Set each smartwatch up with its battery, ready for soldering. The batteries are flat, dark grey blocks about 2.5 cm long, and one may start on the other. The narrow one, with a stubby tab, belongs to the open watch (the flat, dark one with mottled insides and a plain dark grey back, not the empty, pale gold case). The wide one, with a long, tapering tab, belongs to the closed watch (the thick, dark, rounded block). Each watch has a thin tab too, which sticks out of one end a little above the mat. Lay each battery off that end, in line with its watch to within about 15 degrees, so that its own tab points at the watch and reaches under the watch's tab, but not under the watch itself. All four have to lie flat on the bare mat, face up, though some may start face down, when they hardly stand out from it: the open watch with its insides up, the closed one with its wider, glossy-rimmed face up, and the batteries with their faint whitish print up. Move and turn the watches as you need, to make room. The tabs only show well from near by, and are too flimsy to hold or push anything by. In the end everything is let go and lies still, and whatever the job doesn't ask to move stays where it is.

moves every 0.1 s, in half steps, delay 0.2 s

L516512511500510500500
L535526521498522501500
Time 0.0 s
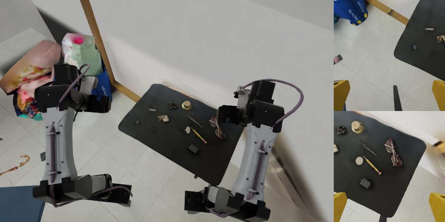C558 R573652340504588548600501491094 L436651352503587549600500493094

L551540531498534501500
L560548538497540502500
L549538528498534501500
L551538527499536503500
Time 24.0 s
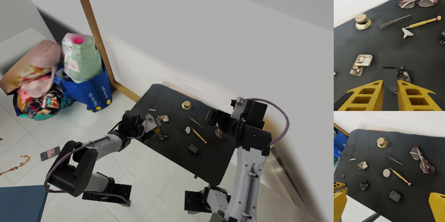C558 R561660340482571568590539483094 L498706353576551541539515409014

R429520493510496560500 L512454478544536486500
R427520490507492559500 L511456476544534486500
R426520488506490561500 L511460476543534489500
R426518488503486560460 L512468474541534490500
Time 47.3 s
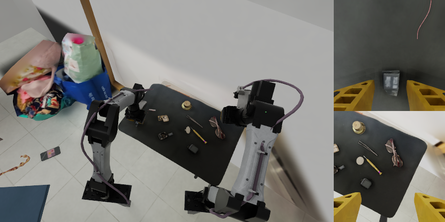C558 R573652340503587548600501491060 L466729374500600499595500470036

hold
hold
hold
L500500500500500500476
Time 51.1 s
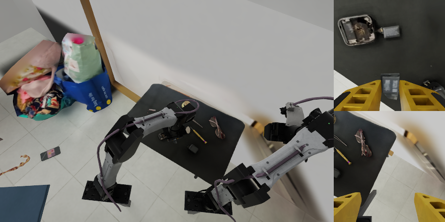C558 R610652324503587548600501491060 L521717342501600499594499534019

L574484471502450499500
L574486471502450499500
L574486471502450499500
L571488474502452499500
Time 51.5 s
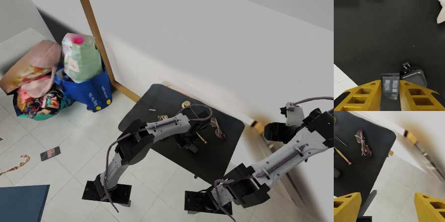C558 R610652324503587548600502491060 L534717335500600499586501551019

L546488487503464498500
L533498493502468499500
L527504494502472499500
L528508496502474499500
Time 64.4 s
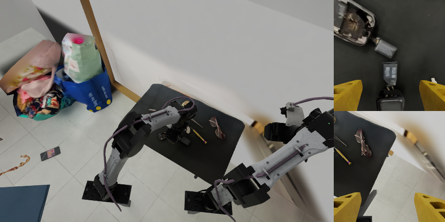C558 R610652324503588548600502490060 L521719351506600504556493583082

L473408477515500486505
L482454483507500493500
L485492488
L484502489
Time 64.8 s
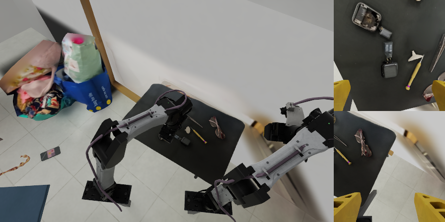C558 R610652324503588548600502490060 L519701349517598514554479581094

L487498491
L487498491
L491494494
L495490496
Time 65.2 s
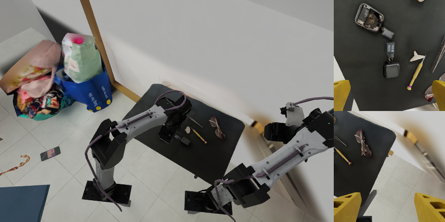C558 R610652324503588548600502490060 L518703348515598513554481582094

L497490499
L498494501
hold
hold
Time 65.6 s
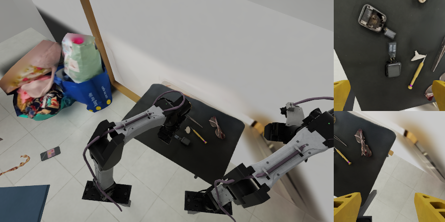C558 R610652324503588548600502490060 L517701348516598514554480582094

hold
hold
hold
hold
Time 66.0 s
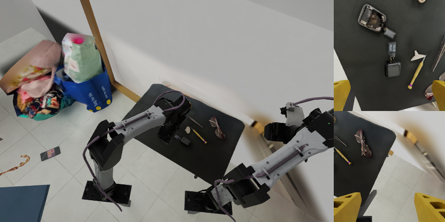C558 R610652324503588548600502490060 L517701348516598514554480582094

hold
hold
hold
hold
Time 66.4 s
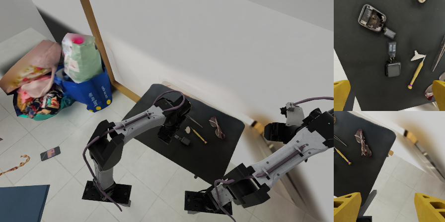C558 R610652324503588548600502490060 L517701348516598514554480582094

hold
hold
hold
hold
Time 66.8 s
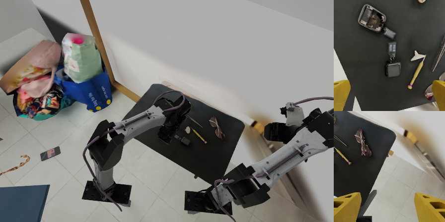C558 R610652324503588548600502490060 L517701348516598514554480582094

done
